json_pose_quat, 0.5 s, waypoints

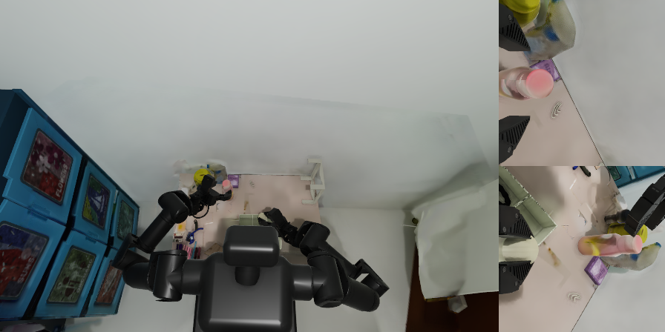R 326 -72 155, 49 50 -71, 71 -70 0, 26. L 465 133 186, 61 -36 -71, -50 -86 0, 81. Camera -82 7 1464, 47 0 -88, 3 -100 2
{"right": {"position": [0.326, -0.072, 0.155], "rotation": [0.147, -0.854, -0.357, -0.350], "gripper": 0.026}, "left": {"position": [0.465, 0.133, 0.186], "rotation": [0.101, 0.893, -0.241, 0.366], "gripper": 0.081}}

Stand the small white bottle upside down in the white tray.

{"right": {"position": [0.328, -0.066, 0.110], "rotation": [0.144, -0.855, -0.358, -0.348], "gripper": 0.000}, "left": {"rotation": [0.101, 0.893, -0.240, 0.366], "gripper": 0.082}}
